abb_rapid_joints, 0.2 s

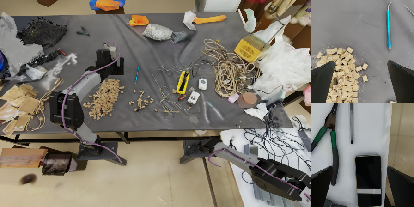R joints -146 130 117 -43 17 21, -472 -587 121, -60 -6 -80, -14 99 3, 87. L joints -13 97 74 -14 -4 -3, 465 212 179, 79 -11 -60, -13 -99 0, 86. Camera -157 -26 897, 46 -1 -89, -3 -100 -1
T_ROB_R: MoveAbsJ [-145.6,129.8,117.0,-43.4,16.7,20.8], vmax, fine, tool0;
T_ROB_R: g_MoveTo 86.6;
T_ROB_L: MoveAbsJ [-13.4,97.1,74.2,-14.0,-4.5,-3.4], vmax, fine, tool0;
T_ROB_L: g_MoveTo 86.5;

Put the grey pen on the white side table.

T_ROB_R: MoveAbsJ [-146.2,129.4,116.3,-43.2,16.0,21.7], vmax, fine, tool0;
T_ROB_R: g_MoveTo 86.8;
T_ROB_L: g_MoveTo 86.7;
